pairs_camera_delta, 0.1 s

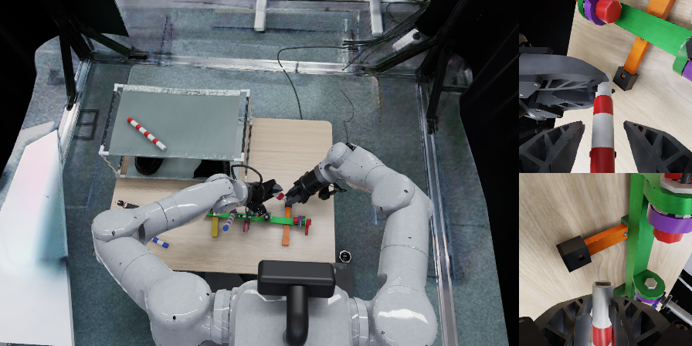R 91 86 1307, -66 51 55, -20 59 -78, 16. L 55 66 1292, 65 3 76, -66 51 55, 35. Camera 1304, 0 -38 -92

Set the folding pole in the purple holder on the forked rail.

R: position x=+0 y=+0 z=+0 rotation rx=+0.0 ry=-0.1 rz=+0.0 grip=-15 | L: position x=+3 y=+1 z=+4 rotation rx=+0.0 ry=+0.0 rz=-0.1 grip=+1
